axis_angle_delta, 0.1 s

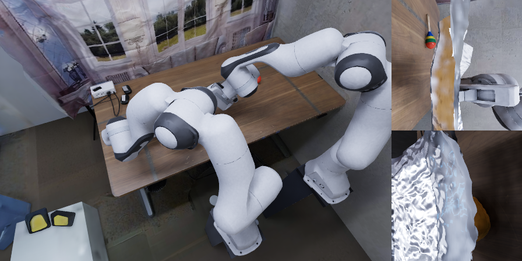R 486 147 195, 2 81 -59, -5 -59 -81, 2. L 492 364 210, 1 -100 -6, -1 -6 100, 2. Camera -74 467 1017, 48 -22 -85, -41 -91 0

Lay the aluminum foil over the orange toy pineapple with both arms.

right position: 0.2 2.8 -1.4; rotation: 1.00 -0.05 -0.01 4.2; gripper: 0.0
left position: 0.2 2.8 -0.4; rotation: -0.93 0.10 -0.35 1.4; gripper: 0.0
